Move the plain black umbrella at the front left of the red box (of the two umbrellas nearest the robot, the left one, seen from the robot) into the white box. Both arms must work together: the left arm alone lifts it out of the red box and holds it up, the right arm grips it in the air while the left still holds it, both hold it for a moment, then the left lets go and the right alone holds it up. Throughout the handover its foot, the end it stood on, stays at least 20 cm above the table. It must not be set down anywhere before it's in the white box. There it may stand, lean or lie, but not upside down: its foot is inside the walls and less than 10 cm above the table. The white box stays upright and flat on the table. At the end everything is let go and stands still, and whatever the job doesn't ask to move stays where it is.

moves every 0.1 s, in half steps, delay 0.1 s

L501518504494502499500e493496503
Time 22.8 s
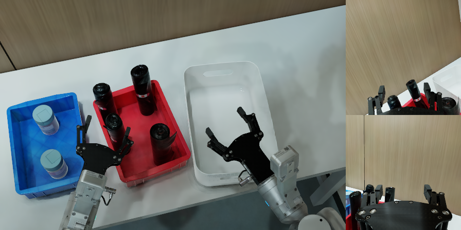C562 R525698350445490583416509446071e598715226 L469694346524488596595523479071e433710206

L500566510478508498500e476486510
L494618511458516495500e457474517
L477646506448516493500e446464521
L458642497448512495500e444460521
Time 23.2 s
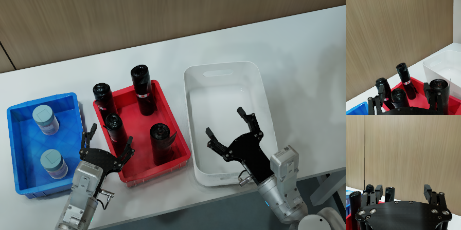C562 R525698350445490583416509446071e598715226 L467716348533512594593510466071e427706208

L451616488456506497500e453462516
L461568489472502497500e468474509
L485528495490502500500e487488504
L496506499
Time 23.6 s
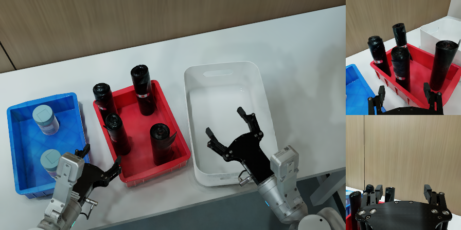C562 R525698350445490583416509446071e598715226 L460732346536531588592500462071e420701210

hold
hold
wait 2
L510514522
L519526544
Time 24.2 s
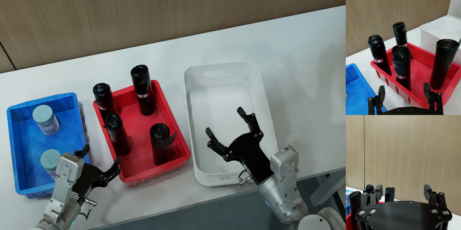C562 R525698350445490583416509446071e598715226 L460733348536531588592501462071e421701213

L527522553
L524518551
L519514542
L515510531
